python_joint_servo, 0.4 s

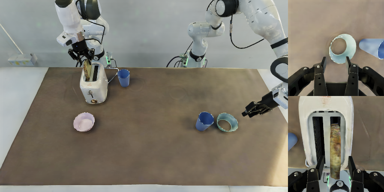R joints 0 -38 5 -147 3 108 1, 347 -368 228, 1 -1 -100, 6 -100 1, 48. L joints 0 21 16 -97 -31 109 28, 628 521 133, 6 -39 -92, 6 -92 40, 48. Camera 1047 -36 891, -58 1 -82, 0 100 1
right.servo_j([-0.007, -0.669, 0.084, -2.557, 0.050, 1.886, 0.011])
right.gripper.move(0.048)
left.servo_j([0.005, 0.375, 0.286, -1.695, -0.534, 1.910, 0.491])
left.gripper.move(0.048)

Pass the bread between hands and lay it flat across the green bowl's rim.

right.servo_j([-0.004, -0.653, 0.087, -2.565, 0.056, 1.908, 0.013])
left.servo_j([0.001, 0.365, 0.300, -1.650, -0.483, 1.842, 0.445])
